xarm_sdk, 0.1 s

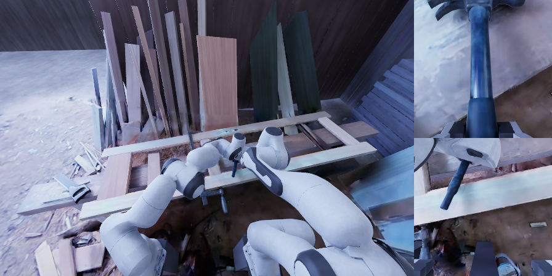R 334 -308 315, 2 1 -100, -1 -100 -1, 77. L 539 -254 71, 2 -6 -100, -32 -95 5, 24. Camera -126 -14 1059, 68 -2 -74, -4 -100 -1
right.set_servo_cartesian([334.2, -307.9, 315.4, -179.6, -1.2, -0.5])
right.set_gripper_position(843)
left.set_servo_cartesian([539.3, -254.4, 70.8, 177.2, -2.3, -18.6])
left.set_gripper_position(264)

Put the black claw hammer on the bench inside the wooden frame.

right.set_gripper_position(850)
left.set_servo_cartesian([539.4, -253.7, 69.8, 177.4, -2.6, -18.6])
left.set_gripper_position(593)
